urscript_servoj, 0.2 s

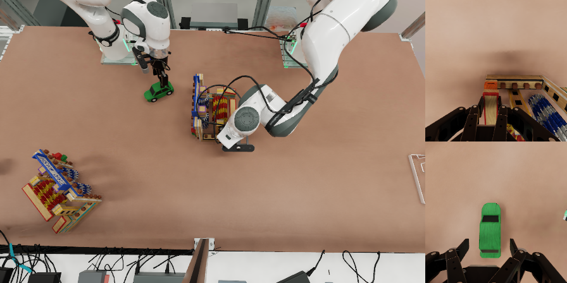R joints -11 -9 68 -156 -10 146 124, 247 -245 103, 12 -23 -97, -87 -49 1, 81. L joints -11 45 -30 -86 12 113 -44, 506 116 97, -26 0 -97, 0 -100 0, 31. Camera 839 24 935, -32 0 -95, -1 100 0
servoj([-0.1931, -0.1498, 1.1800, -2.7217, -0.1724, 2.5461, 2.1655]) # right
rq_move(19) # right
servoj([-0.1998, 0.7880, -0.5309, -1.5038, 0.2130, 1.9710, -0.7641]) # left
rq_move(165) # left

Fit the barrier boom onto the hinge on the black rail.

rq_move(18) # right
servoj([-0.1998, 0.7829, -0.5295, -1.5168, 0.2194, 1.9787, -0.7681]) # left
rq_move(254) # left
